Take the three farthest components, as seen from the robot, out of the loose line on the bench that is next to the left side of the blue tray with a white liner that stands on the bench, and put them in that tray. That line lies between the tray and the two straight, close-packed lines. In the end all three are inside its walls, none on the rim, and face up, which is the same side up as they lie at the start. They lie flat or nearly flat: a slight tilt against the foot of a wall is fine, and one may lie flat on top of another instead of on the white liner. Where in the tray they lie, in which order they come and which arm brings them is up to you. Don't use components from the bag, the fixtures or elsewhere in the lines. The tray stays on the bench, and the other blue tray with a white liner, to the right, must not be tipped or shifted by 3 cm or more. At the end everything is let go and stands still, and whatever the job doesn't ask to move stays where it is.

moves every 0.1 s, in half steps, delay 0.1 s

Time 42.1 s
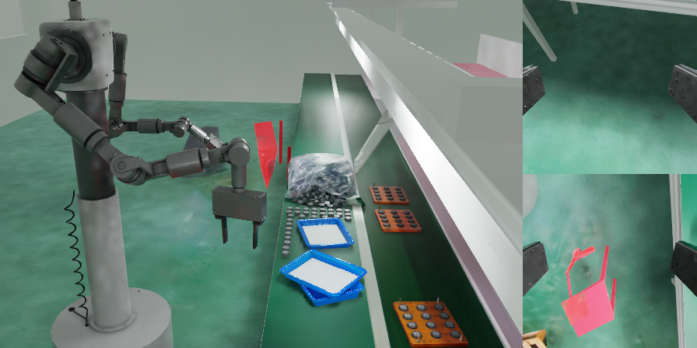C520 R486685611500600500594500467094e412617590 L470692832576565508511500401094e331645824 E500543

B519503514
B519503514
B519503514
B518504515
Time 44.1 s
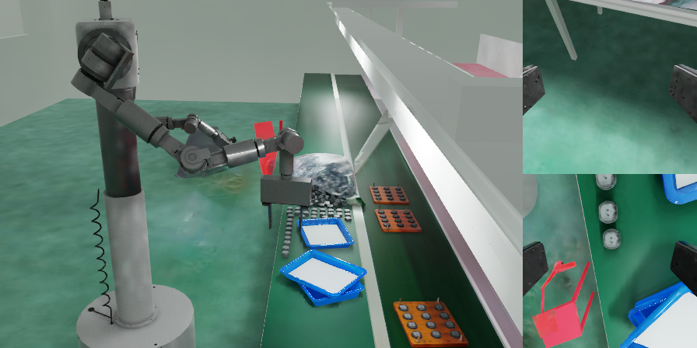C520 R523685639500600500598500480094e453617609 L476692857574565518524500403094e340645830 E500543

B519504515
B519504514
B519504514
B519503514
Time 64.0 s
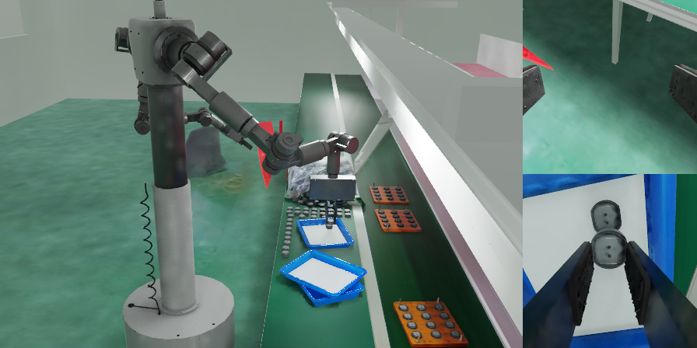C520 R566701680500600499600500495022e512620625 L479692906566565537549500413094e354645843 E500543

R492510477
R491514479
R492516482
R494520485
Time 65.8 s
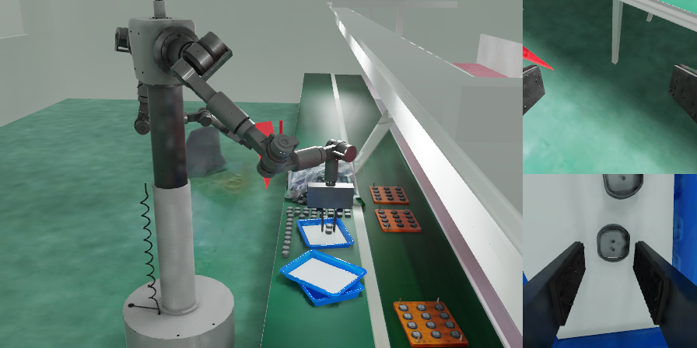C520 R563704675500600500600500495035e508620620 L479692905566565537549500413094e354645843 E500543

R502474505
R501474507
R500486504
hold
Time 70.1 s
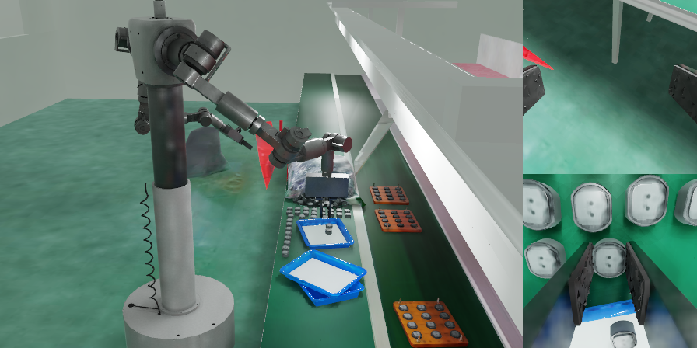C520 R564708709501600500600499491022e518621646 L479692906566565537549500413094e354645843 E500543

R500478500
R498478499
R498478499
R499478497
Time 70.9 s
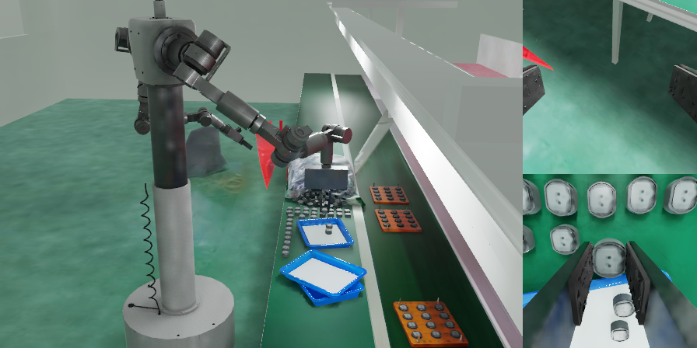C520 R563700707501600500600499491022e519620643 L479692906566565537549500413094e354645843 E500543

hold
hold
R494500490
R488500480
R488500475
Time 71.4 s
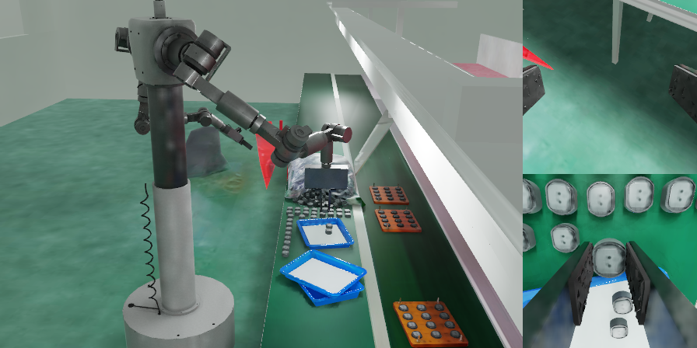C520 R562699706501600500600499491022e519620641 L479692906566565537549500413094e354645843 E500543

R487500474
R487500477
R487500477
R488500475
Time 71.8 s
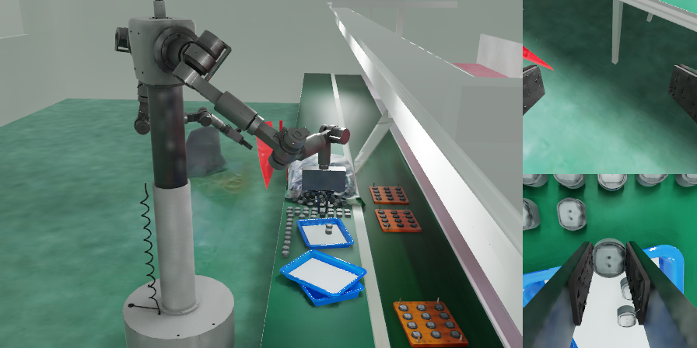C520 R560699701501600500600499491022e517620635 L479692906566565537549500413094e354645843 E500543

R487502474
R486502476
R487502477
R488504475
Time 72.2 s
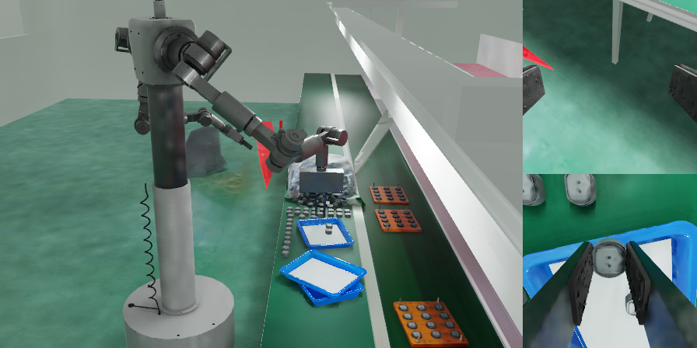C520 R557699696501600500600499491022e515620630 L479692906566565537549500413094e354645843 E500543

R488504475499500502490
R487506477499500502504
R487506477
R487508477500500500490
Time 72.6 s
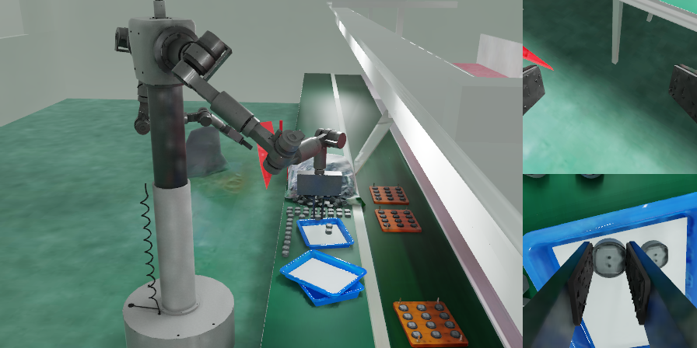C520 R554700690500600499600500491023e512620626 L479692906566565537549500413094e354645843 E500543

R489510478
R490516481500500500504
R491520484
R492522489500500500490
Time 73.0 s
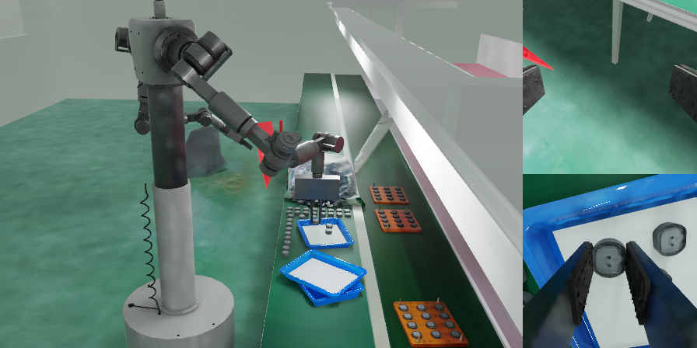C520 R552703687500600500600499491023e510620622 L479692906566565537549500413094e354645843 E500543

R495524493
R497518496500500500504
R498512499
R500506500500500500514
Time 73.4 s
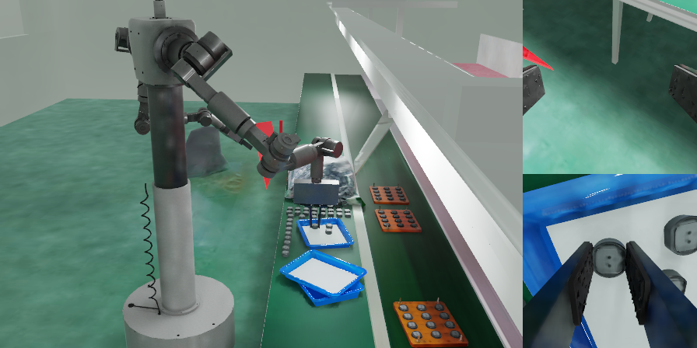C520 R552707686501600500600499491023e509621621 L479692906566565537549500413094e354645843 E500543

R500502500500500500513
hold
hold
hold
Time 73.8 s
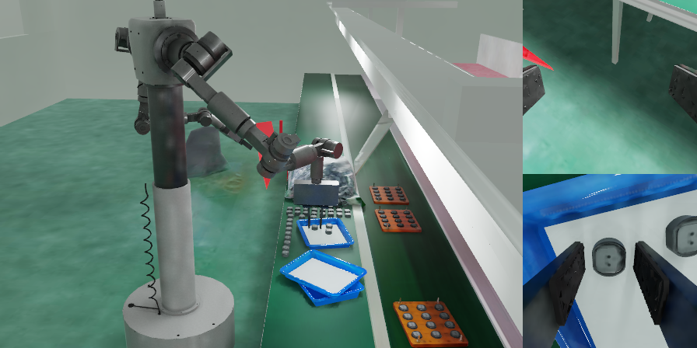C520 R552707686501600500600499491036e509621621 L479692906566565537549500413094e354645843 E500543

hold
R500488500
R500476500
R500474500
R500474500
R500472500500500500540
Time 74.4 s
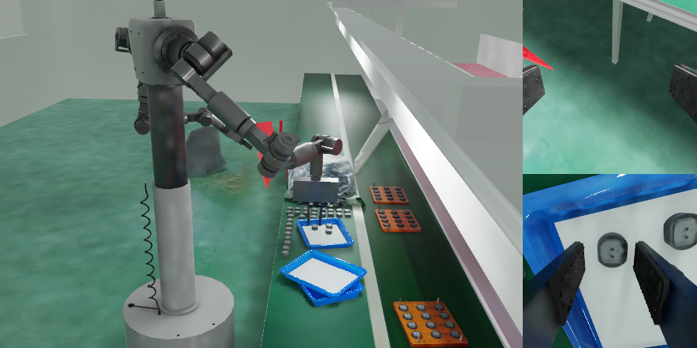C520 R551703685500600499600500491036e509620620 L479692906566565537549500413094e354645843 E500543

R503472499500500500540
R503474499500500500538
R500474500500500500519
R500472500
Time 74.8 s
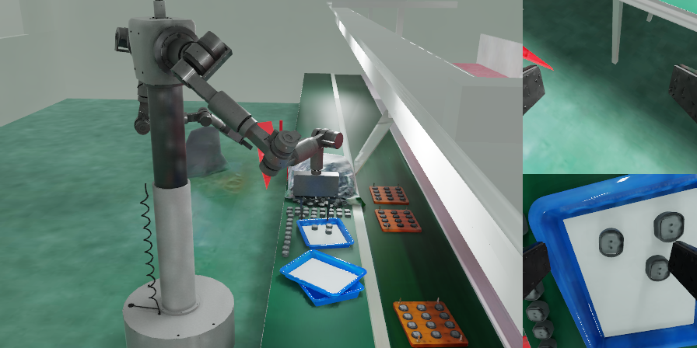C520 R551697685500600499600500491094e511619620 L479692906566565537549500413094e354645843 E500543

R502472501
R502472501
R500474500
R500486500
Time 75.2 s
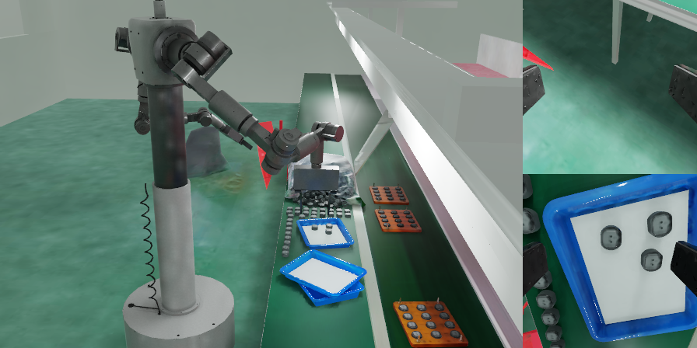C520 R551691685500600499600500491094e512617619 L479692906566565537549500413094e354645843 E500543

R500496500
hold
hold
hold
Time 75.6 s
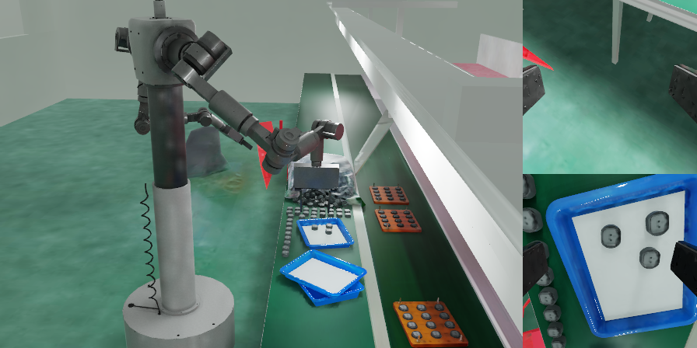C520 R551690685500600499600500491094e512617619 L479692906566565537549500413094e354645843 E500543

hold
hold
hold
hold
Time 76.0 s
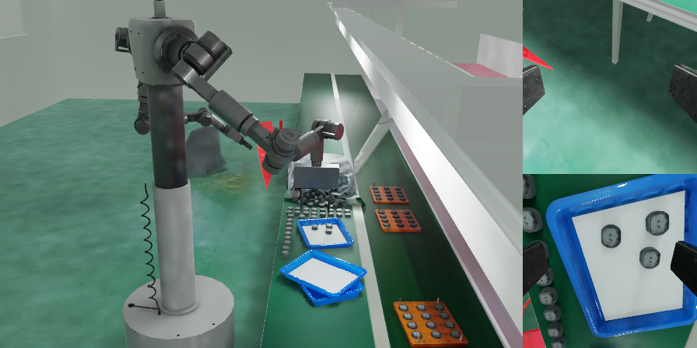C520 R551690685500600499600500491094e512617619 L479692906566565537549500413094e354645843 E500543

hold
hold
hold
hold
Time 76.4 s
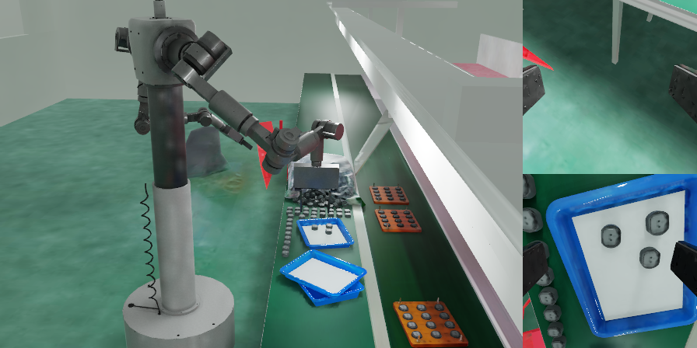C520 R551690685500600499600500491094e512617619 L479692906566565537549500413094e354645843 E500543

hold
hold
hold
hold
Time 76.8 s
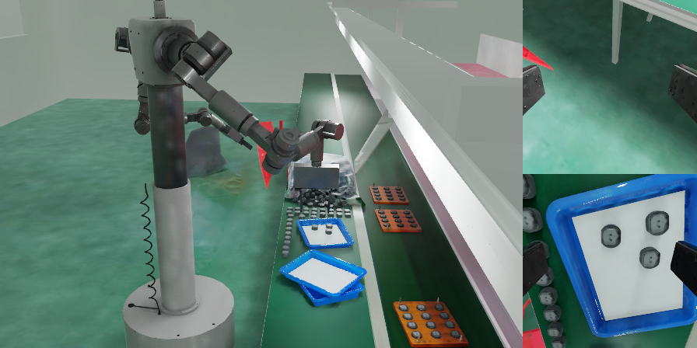C520 R551690685500600499600500491094e512617619 L479692906566565537549500413094e354645843 E500543

done
